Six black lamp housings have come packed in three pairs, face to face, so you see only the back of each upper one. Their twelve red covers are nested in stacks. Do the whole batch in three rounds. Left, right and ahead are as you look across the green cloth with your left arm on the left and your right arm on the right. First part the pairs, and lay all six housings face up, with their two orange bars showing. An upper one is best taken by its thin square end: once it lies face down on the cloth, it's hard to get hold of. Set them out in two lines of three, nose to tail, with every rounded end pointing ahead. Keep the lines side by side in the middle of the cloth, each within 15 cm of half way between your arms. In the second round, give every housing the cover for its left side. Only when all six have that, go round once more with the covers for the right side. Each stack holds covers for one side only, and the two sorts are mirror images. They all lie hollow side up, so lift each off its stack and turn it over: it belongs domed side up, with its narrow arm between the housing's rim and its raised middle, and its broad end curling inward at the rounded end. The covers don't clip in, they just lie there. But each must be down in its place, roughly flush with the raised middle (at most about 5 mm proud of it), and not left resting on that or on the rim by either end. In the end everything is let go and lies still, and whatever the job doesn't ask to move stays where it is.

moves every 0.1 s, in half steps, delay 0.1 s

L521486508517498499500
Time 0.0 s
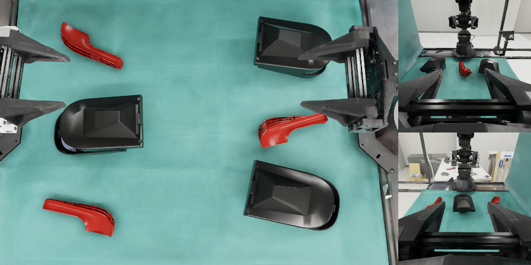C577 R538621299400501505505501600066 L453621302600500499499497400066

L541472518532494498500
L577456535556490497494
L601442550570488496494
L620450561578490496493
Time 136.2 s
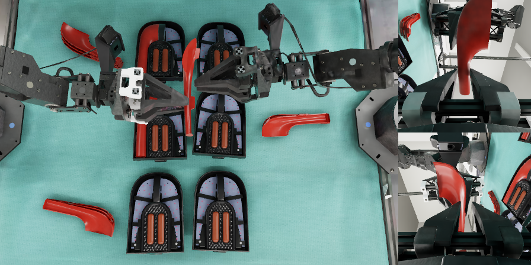C577 R502642309403523496522597505017 L498644298600508495508400503019

R572522593558530455500 L490528421486514550490
R573534584556524447500 L475530398485516566490
R583542553547508438500 L452530394489514575490
R592544533539496432500 L435532399493510580490
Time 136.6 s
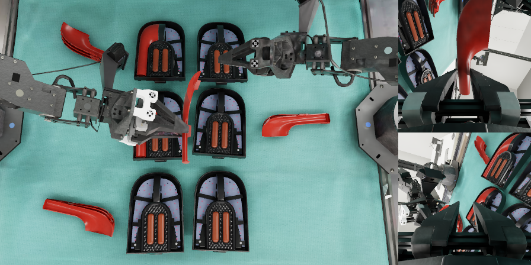C577 R512646320412543518547583530020 L495650285592538486539408509019

R584538512532488440500 L422530413495506581490
R561526488514480457500 L445516448498504553490
R561524465505470456500 L445514452498502553490
R568528443503458453500 L444526442498502564490
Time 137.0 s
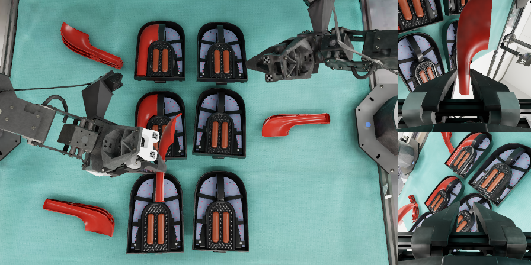C577 R526654320429567521567554552020 L484656271567571481574433509019

R571528429505446449500 L435542423499504579490
R568528422506440452507 L446564408496508584490
R566530418506436452507 L457574401493510585490
R564536429510434452509 L467582412491510572490
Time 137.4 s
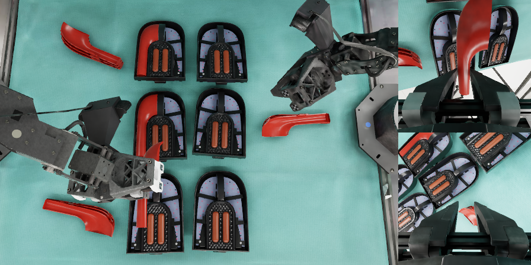C577 R539661308449586504559531575025 L474663259529593479596472507019

R564540438513436452505 L470582423490512559490
R557550460525440452510 L479556454493508535490
R552556476535442451508 L487534478494504517490
R536554494546446455512 L492512490497500505490
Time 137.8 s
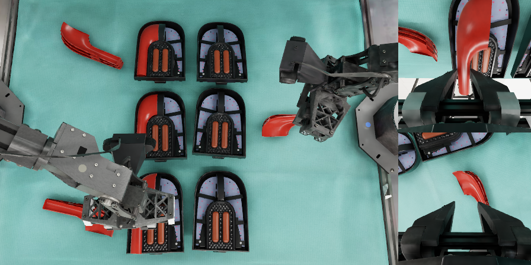C577 R552670298476597499531509595036 L471676248499597474600502502019

R526552507553448460508 L494502494
R511540513547458473509 L495498497
R501526514539468482505 L492498498
R497512510524484491500 L492498498
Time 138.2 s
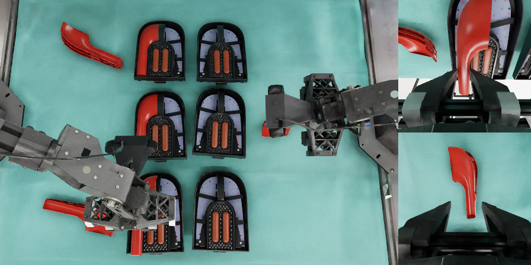C577 R558679299494598521500478598049 L471677247498596473600502501019

R496504507512494496500 L492498498
R497500505 L494498499
R496498502 L496498500
R496498502 L496498500
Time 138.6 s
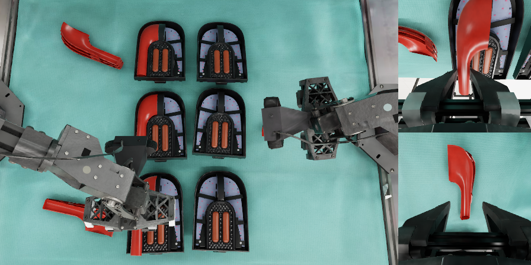C577 R558680300496596528493472596050 L471677247498596473600503502019

R496498502
hold
hold
hold
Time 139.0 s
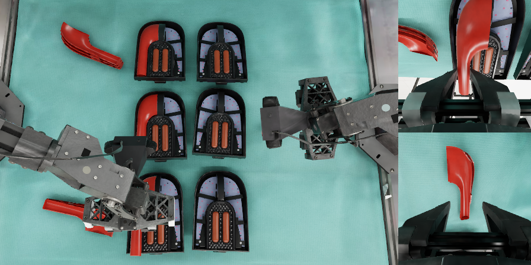C577 R557680300496596529494471596050 L470677247497596473600503502019

hold
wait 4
R494514506500500500489 L497508505507502504490
R486526512500500500489 L494520510512502507490
R475544522500500500480 L494530510515504507490
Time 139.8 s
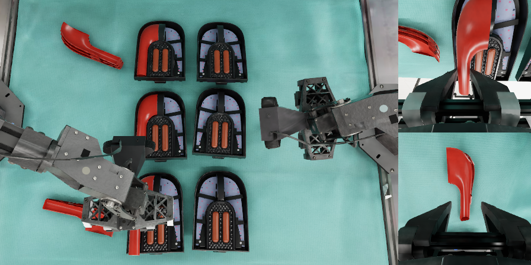C577 R557681300496596529494471595043 L469677248496597475600505502019

R471554529500500500486 L500540507513504506490
R479538522500500500492 L504530505507502504490
R490530517 L506520501
R497528512 L509514501
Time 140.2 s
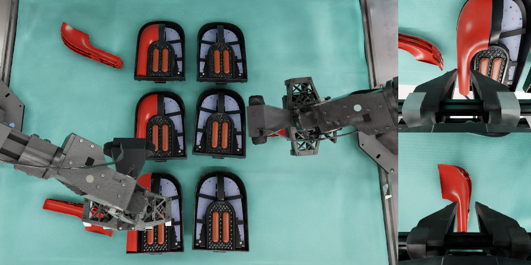C577 R553689303496596529494471596026 L468681249492598480600508500019

R500522512 L508512498
R505514508 L510510499
R507508507 L509510496
R509506505 L509510494
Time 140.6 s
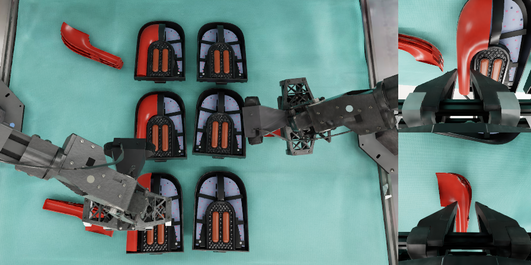C577 R551691304495596529493471595026 L468681249492598481600508500019

R510504506 L510510492
R510504506 L510508492
R510502506 L509510494
R511504505 L509508494
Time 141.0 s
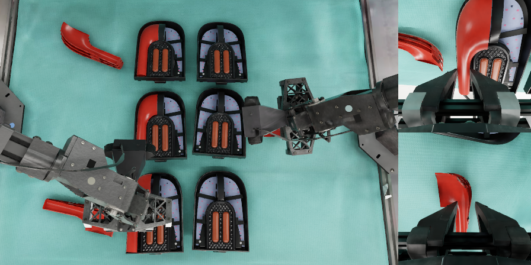C577 R551692304496596529493471596026 L468682248492598481600508500019

R506502501500500500474 L507508497502500501514
R503500502500500500474 L507508497502500501512
R503500502500500500487 L508508498501500498510
R502498501500500500494 L505506499
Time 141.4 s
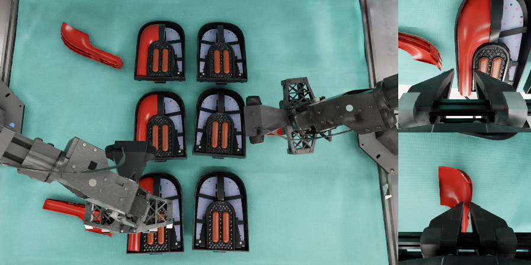C577 R552692305496596529493471596007 L468682248492598481600508501029

R502498501500500500494 L503504499
R500500500500500500495
R500484500 L502484501500500500509
R500468500 L500468500500500500509
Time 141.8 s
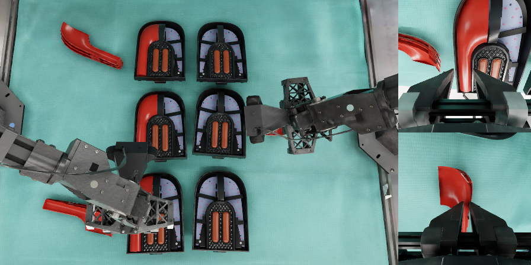C577 R552692305496596529493471596006 L469683248492598481600508500031

R498454499 L500458500500500500513
R492450498 L502448501498500499509
R486462496 L503458499499500497505
R484478495 L503470499
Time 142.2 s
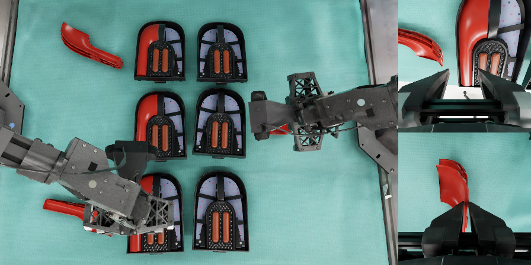C577 R554686305498596529493471595005 L468678248490598482600510500045

R486490496 L502480501
R486492496 L501482498
R486492496 L503484499
R486492496 L501484498
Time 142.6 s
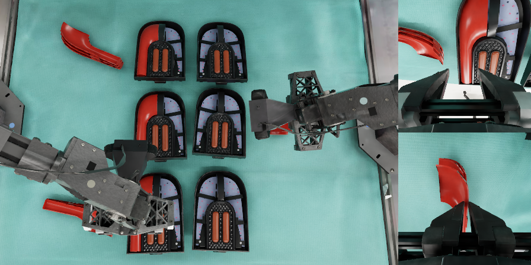C577 R554685305498596529494471595004 L468677248491598482600510501045

R488492497 L500488500
R492496498 L500492500
R497498498
hold
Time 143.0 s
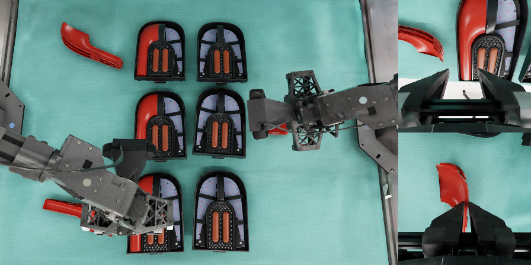C577 R553684305496596529494471596004 L469675248492598481600508501045

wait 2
R499492497492508505497 L508488517500498488500
R498484496483516508497 L518474532503496476500
R486464496470532519497 L534456560503494453500
R473452498459544529497 L545446584505492435500
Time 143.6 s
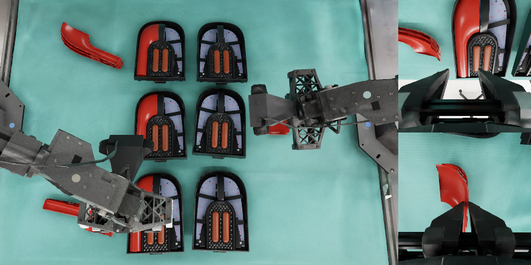C577 R552682304494597523500477597004 L471672250502598482600498501045

R456442506460552539497 L556444593502492424500
R443440512463556545497 L560450590498492422500
R433442525471556548497 L558462582497496423500
R429444536474560550497 L556468577497500423500
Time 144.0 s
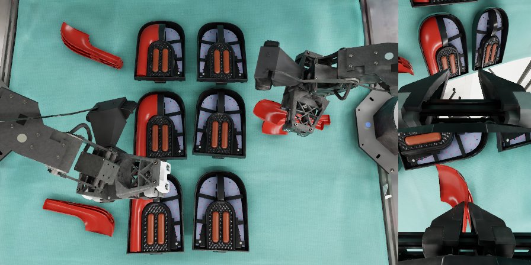C577 R544672305476597505532503595004 L481661263546587482589454506045

R424448547479562550497 L549470577500500423500
R423450556483562551497 L542470577501498421500
R421454560486560550497 L527468582506494421500
R420454562487560553497 L513468586509492424500
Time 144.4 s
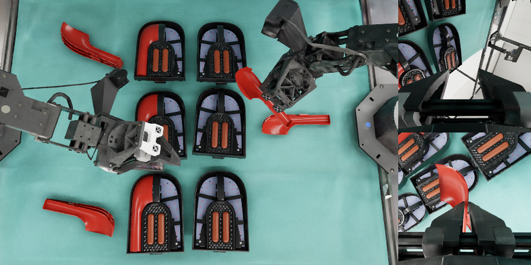C577 R529662314448585510562530572004 L491653277585550481552415508045

R416456554485554556497 L497464594513486426500
R414460546481548559497 L482462602514480427500
R414464525475536560497 L472470588515480441500
R420468512475530557497 L468484572514482457500
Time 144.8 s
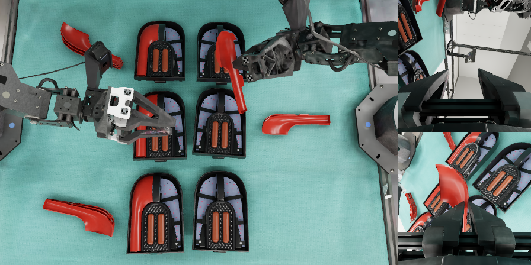C577 R515654322428567520566557549004 L491644290599512491513401506045

R445482502478516540497 L477502542511488478500
R448484470471500541497 L488518523508494495500
R442480448465492546497 L495526511505498503500
R444480426455482547497 L498528508504498505500
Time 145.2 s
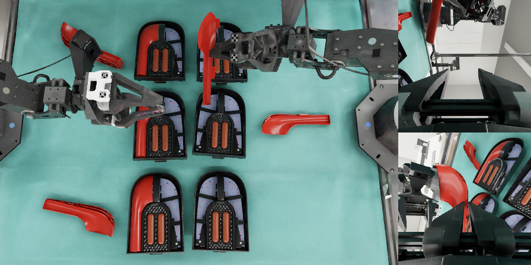C577 R503646322411543518546586524004 L488640297600496496496400503045

R453482413449476546497 L498526508504498505500
R471492417454474533497 L498528508503498507500
R484498427462476524497 L499522506504498505500
R496506453479484511497 L499512506
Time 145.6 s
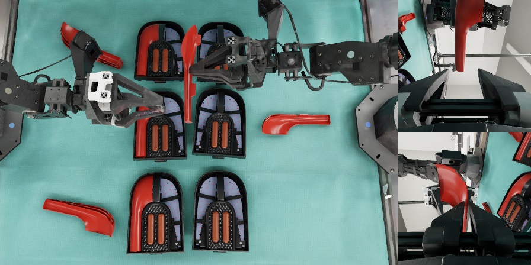C577 R496641312403523500523597503004 L488642297600498497498400502045

R501510472492490502497 L499504502
R504514486
R505516489
R505516491
